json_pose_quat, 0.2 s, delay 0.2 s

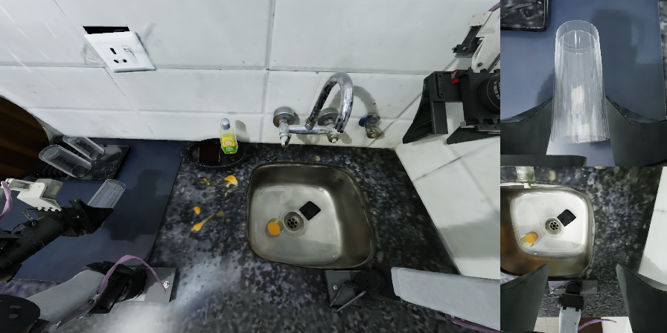R 274 -355 297, 43 0 -90, 0 -100 0, 87. L 181 454 64, 83 -10 -55, -4 -99 12, 61. Camera 53 2 543, 51 1 -86, 1 -100 0
{"right": {"position": [0.274, -0.355, 0.297], "rotation": [0.002, 0.975, -0.001, 0.222], "gripper": 0.087}, "left": {"position": [0.181, 0.454, 0.064], "rotation": [0.062, 0.881, 0.012, 0.468], "gripper": 0.061}}

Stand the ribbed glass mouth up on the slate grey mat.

{"left": {"position": [0.190, 0.469, 0.090], "rotation": [0.044, 0.936, -0.089, 0.338], "gripper": 0.021}}
